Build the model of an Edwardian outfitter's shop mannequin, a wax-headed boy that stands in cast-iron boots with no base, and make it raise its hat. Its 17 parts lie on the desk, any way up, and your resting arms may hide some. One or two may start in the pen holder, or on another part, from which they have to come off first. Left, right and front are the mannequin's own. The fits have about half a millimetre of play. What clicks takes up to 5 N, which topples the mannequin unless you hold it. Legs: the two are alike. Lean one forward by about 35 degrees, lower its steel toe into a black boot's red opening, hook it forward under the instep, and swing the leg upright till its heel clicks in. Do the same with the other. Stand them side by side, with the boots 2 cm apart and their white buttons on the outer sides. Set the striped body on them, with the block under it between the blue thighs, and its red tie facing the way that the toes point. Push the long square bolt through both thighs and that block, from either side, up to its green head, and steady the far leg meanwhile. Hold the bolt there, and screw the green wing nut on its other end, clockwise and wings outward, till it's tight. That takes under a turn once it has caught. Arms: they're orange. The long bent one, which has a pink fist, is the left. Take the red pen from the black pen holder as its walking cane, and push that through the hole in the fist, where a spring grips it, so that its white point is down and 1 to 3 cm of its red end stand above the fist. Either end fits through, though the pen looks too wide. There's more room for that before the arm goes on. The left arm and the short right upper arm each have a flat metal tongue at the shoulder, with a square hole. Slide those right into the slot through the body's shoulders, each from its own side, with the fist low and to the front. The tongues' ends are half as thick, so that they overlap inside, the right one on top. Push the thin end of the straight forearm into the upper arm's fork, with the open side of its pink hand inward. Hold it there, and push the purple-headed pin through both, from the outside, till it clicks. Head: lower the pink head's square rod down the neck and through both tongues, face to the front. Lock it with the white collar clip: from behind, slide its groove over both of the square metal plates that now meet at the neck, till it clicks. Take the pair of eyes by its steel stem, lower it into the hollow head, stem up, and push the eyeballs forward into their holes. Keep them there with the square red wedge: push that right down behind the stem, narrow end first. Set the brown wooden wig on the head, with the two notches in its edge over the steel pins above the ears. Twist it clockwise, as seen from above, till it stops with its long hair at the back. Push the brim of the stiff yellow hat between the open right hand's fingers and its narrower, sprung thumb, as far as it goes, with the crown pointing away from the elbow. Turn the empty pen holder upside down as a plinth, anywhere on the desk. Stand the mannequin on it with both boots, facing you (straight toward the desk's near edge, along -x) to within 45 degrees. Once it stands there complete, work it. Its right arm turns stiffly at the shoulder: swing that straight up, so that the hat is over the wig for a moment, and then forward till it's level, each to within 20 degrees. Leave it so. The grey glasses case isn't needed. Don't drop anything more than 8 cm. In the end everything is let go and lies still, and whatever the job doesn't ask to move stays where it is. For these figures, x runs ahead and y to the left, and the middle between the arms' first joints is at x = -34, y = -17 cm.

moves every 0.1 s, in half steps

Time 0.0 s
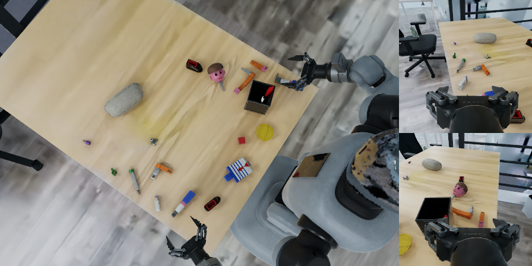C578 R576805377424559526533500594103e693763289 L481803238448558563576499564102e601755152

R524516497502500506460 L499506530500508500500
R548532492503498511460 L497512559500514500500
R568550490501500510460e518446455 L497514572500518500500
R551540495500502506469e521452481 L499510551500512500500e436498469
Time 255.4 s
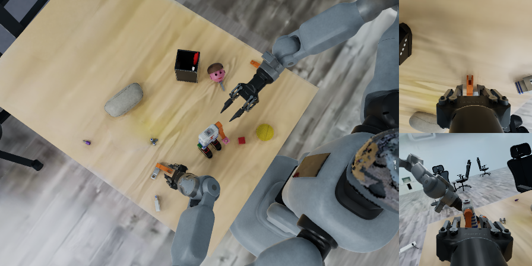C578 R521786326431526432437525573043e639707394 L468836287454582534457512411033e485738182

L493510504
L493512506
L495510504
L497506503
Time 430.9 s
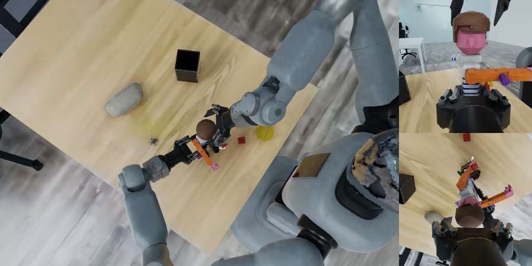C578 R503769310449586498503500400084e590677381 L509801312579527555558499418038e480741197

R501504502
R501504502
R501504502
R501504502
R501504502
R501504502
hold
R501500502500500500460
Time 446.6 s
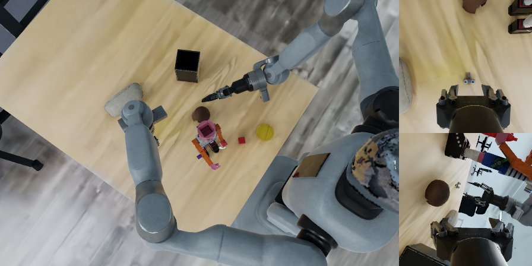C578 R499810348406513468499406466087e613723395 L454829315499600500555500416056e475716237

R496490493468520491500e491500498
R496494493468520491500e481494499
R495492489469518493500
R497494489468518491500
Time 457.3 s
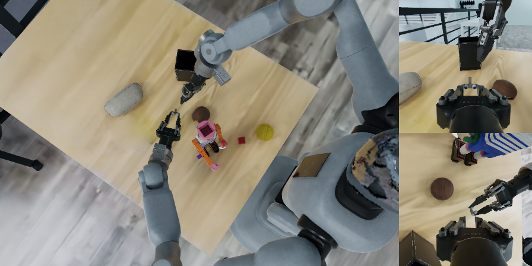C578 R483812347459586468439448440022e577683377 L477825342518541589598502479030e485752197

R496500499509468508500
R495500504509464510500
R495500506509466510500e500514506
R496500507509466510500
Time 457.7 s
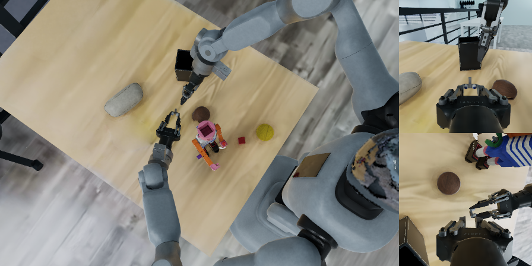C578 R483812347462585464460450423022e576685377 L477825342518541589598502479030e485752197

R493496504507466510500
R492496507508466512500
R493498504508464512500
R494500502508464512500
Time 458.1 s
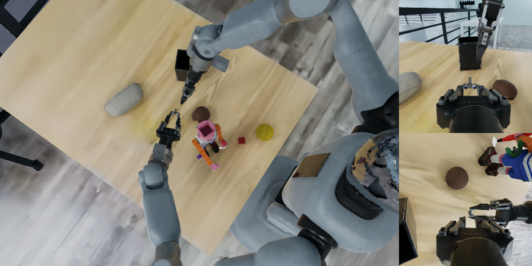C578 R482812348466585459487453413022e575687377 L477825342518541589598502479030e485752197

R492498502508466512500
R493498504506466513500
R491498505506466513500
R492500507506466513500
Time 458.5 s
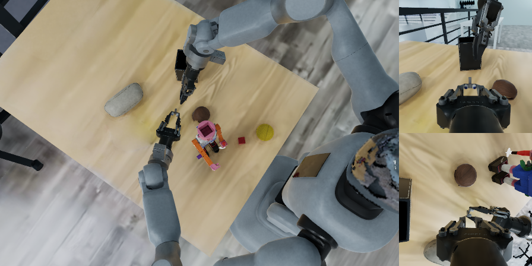C578 R481811348469583455514457411022e573689376 L477825342518541589598502479030e485752197

R493500506508466514500
R496502507508466514500
R497500505506466513500
R496502507505466515500
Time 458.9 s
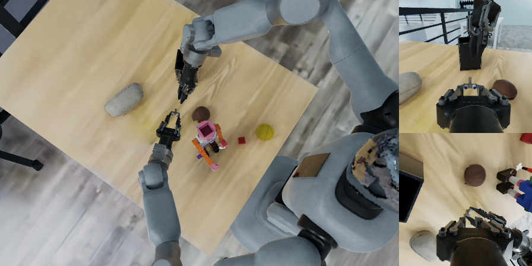C578 R480811348472583451541464416022e571690375 L477825342518541589598502479030e485752197

R494502508505466515500e495524506
R496502507505466515500e497526505
R490496503503466518500
R492498507505466517500
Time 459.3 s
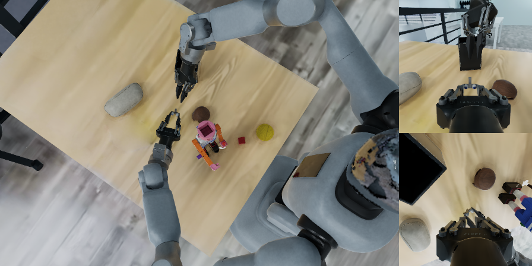C578 R480811349476581447565473429022e569694375 L477825343518541589598502479030e485752197

R493500504505466515500
R495502506503466516500
R494500508503466518500e497530505
R496502507503466518500e500532506
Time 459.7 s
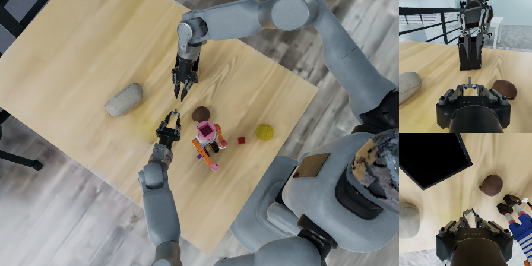C578 R479811350481580444584484449022e567698374 L477825343518541589598502479030e485752197

R490496503501468518500
R492498507501468518500
R492500502501468518500
R494506500500478513500
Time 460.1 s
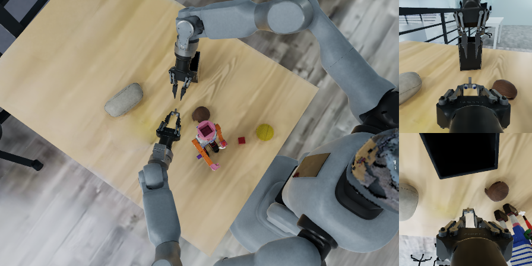C578 R479811350484579440595496469022e565703374 L477825343518541589598502479030e485752197

R494508495500486508500
R494510493502490506500
R494510493500490506500e501524504
R494510493500490506500e504528505
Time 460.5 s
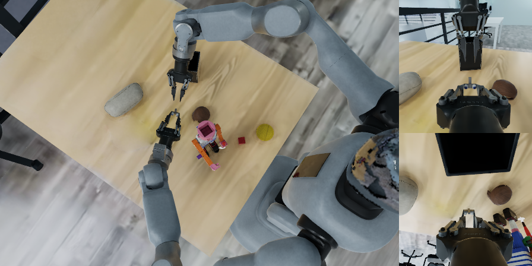C578 R478813349486578440597500477022e564707374 L477825343518541589598502479030e485752197

R496506495499496504500
hold
hold
hold
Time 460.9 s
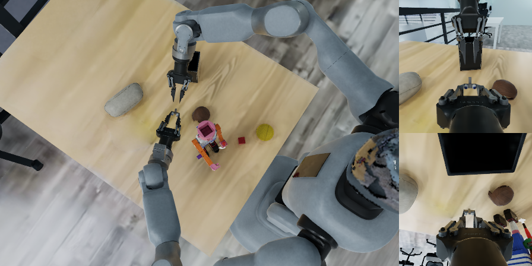C578 R477814348485578439598501478022e564709374 L477825343518541589598502479030e485752197

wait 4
R497512490
R495524483498500501500
R497528478
R499524482498502499500
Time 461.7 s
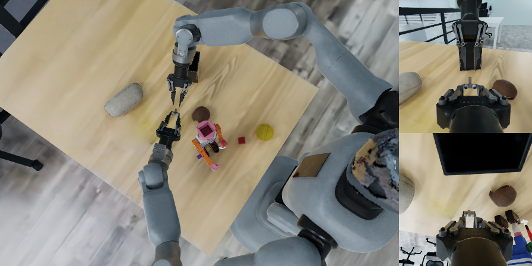C578 R477817346485577439598502478022e564711373 L477825343518541589598502479030e485752197

R497512490
R497512490
R497512489
R497512489e501518502
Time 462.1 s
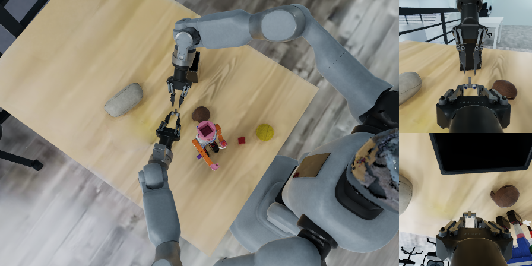C578 R476820344485577439597501478022e563712373 L477825343518541589598502479030e485752197

R497512490e503518503
R497510490
R498512494
R499508496
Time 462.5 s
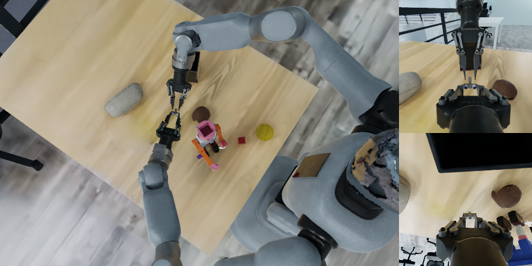C578 R476821343485577438597501477022e563715373 L477825343518541589598502479030e485752197

R499506498
hold
hold
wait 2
R499500498500500500479
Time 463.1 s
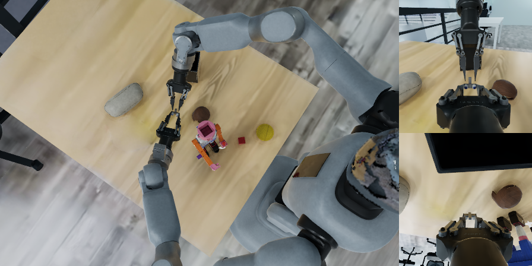C578 R476822342485577438597501477017e563715373 L477825343518541589598502479030e485752197

R500500500500500500479
R500500500500500500488
R500500500500500500494
R500500500500500500494
R500500500500500500494
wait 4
L500500500500500500525
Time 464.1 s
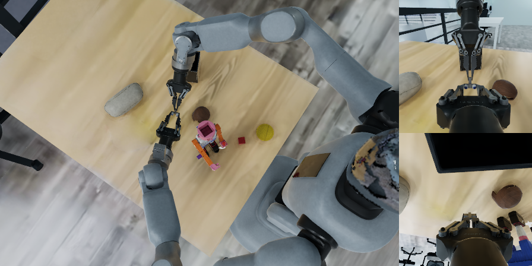C578 R476822342485577438597501477007e563715373 L477825343518541589598502479031e485752197

L500500500500500500525
L500500500500500500522
L500500500500500500507
hold
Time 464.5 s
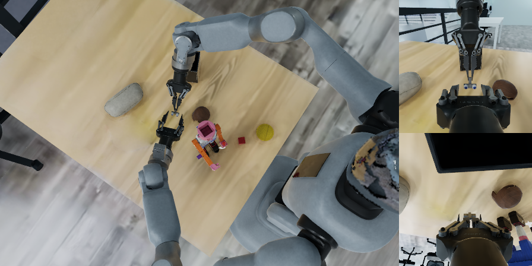C578 R476822342485577438597501477007e563715373 L477825343518541589598502479054e485752197

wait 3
L495494485
L493486469
L494470452502508499500
L502456445503518497500
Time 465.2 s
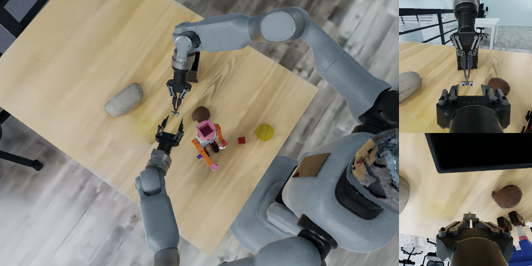C578 R476822342485577438597501477007e563715373 L478821336524541588596501474054e485749192

L497464461504514499500
L498462467504516499500
L513452461503526497500
L498458467504520499500
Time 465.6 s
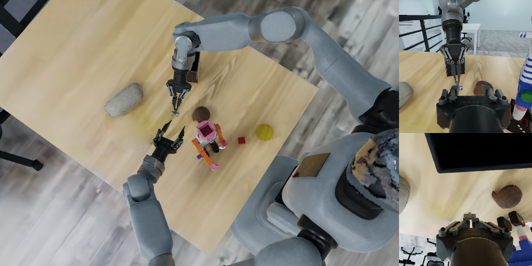C578 R476822342485577438597501477007e563714373 L481812328538538584591500459054e484745190

R511458488502488501494 L502456464504522499500e501496496
R520416477505476503494 L516448449505532496500e499496498
R518404476506474505494 L508450452505528496500
R517420480506478505494e520448511 L505464455503522497500
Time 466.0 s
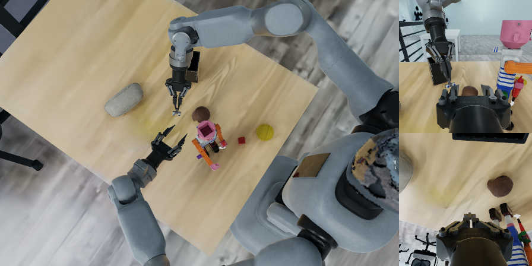C578 R479808339492579440600504492007e564704373 L485802319556534576580499441054e483743190

R521430481505480503494e522458510 L510468455504522499500
R516426478504482505494 L509476453506522498500
R515426481506482505494 L510482451505522496500
R519428480507480502494 L514490450503522497500
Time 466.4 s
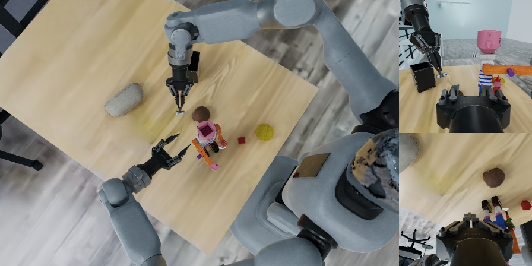C578 R483794335498582442600506505007e567695374 L489797309570530565569499427054e483743191

R519430480507480504494 L522494462504520499500
R518430478507480504494 L527500471504518499500
R520430477509478503494 L532502476503518497500
R518430478511478503494 L517502487501508498500
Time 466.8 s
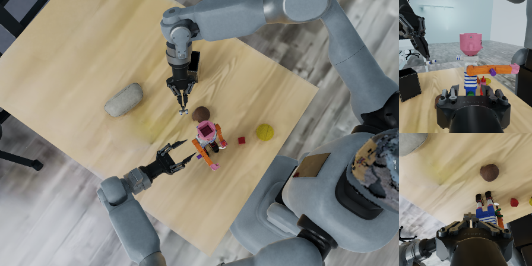C578 R487781332504585448598507520007e569685372 L495796303578527557559500419054e482743192

R519430473511480503494e513456488 L503504495
R522432475511480503494e514458490 L499504496e494482500
R524432470511480503494 L499502496e492478502
R525436472513480502494 L497502497
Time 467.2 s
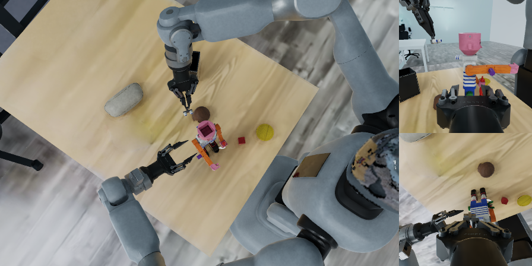C578 R491767327509589456594507534007e572676369 L495796303578526557559500419054e482741193

R528438467513480502494
R533444465514480504494
R538448459516480504494
R541452456515480502494 Le494484502
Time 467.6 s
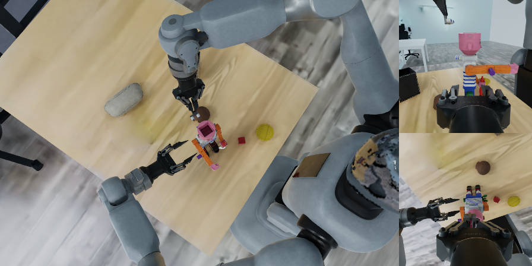C578 R497756320512594467588505546007e575666364 L495796303578526557559500419054e481740193

R542466454515480502494 Le493480504
R542478458515482502494 L499504496
R538486461513484500494
R529490470509490502494
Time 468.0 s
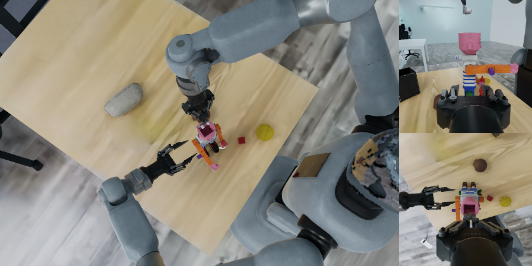C578 R505752312514596477583501556007e578658358 L495797303578527557559500419054e480738193

R514508485504496501494
R507520496e498496492
R504524501 Le493484504
R505520503 Le493480506
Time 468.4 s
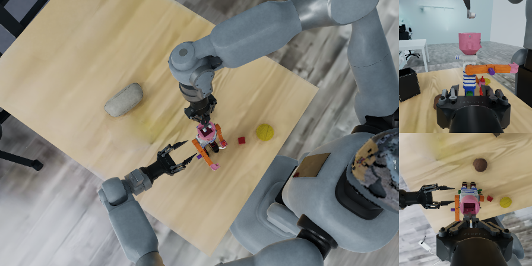C578 R506755311514597479582501557007e578657357 L495797302578526557559500419054e480737193

R504516499
R504516499
R504516501
R502516501
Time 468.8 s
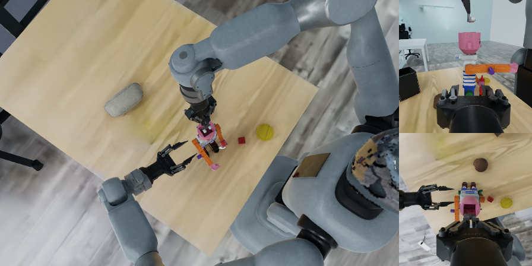C578 R506757311514597479582501557007e577658357 L495797302578527557559500419054e480736194

R504514501
R504510501 Le495490506
R502504501 Le495490506
hold
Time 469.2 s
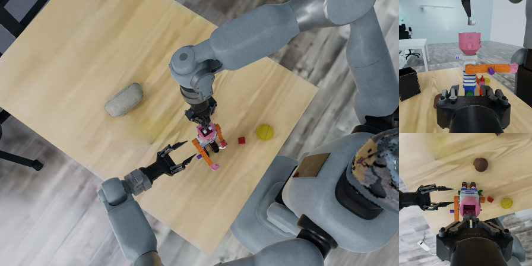C578 R506759311514597479582501557007e577658357 L495797302578527557559500419054e479734194

hold
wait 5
L516504512
L532510524
L544514528
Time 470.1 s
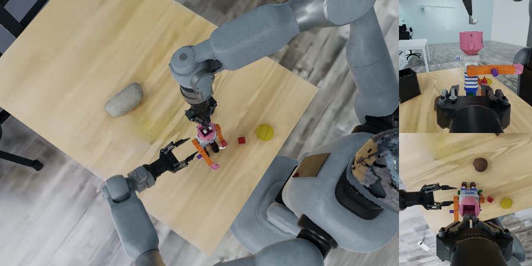C578 R506759311514597479582500557007e577658357 L498798306577527557559501420054e479735195

L542514523498504501500
L529510512
L522506512
L521508513
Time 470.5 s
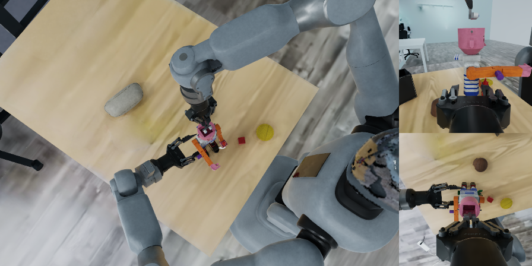C578 R506759311514597479582500557007e577658357 L503800310578527556559501419054e479736197

L522508510
L519508507
L514506504
L514504504
